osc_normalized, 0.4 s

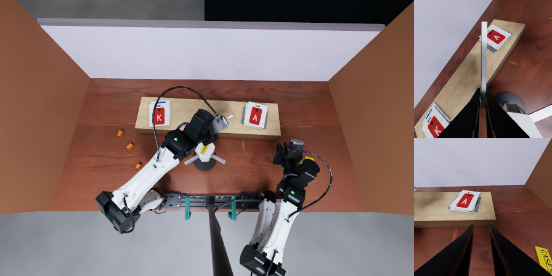R 247 -314 206, 93 -5 -37, -5 -100 1, 27. L 301 -1 266, 56 -45 -70, -79 -53 -30, 7. Camera 23 32 896, 34 -1 -94, 1 -100 1

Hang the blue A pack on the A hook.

[0.000, 0.000, 0.000, 0.000, 0.000, 0.000, 0.44, -0.152, -0.254, -0.033, -0.071, 0.200, 0.073, 1.00]
